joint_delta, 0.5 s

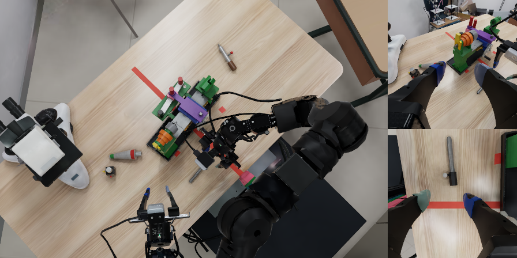R joints 24 17 -64 86 22 30 -53, 184 46 70, -1 36 -93, 100 0 -1, 51. L joints 46 -59 -11 93 -30 -30 -36, 215 238 218, 75 -61 -26, -63 -78 0, 44. Camera 67 239 1402, 17 -16 -97, -69 -72 0

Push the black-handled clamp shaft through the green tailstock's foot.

R560465436414499516523499 L500500500500500500500499
